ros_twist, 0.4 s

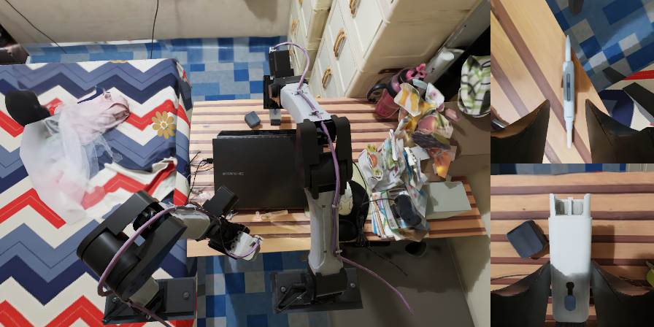R 562 -155 120, 56 -2 -83, -3 -100 0, 38. L 134 3 40, -27 -50 -82, -87 49 -1, 36. Camera 27 -23 921, 38 -3 -93, -5 -100 0

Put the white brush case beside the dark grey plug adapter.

right_twist: {linear: {x: 0.006, y: -0.002, z: -0.106}, angular: {x: 0.01, y: 0.09, z: -0.01}}
right_gripper: {position: 0.000}
left_twist: {linear: {x: -0.002, y: -0.001, z: -0.029}, angular: {x: 0.00, y: 0.00, z: 0.00}}
left_gripper: {position: 0.036}
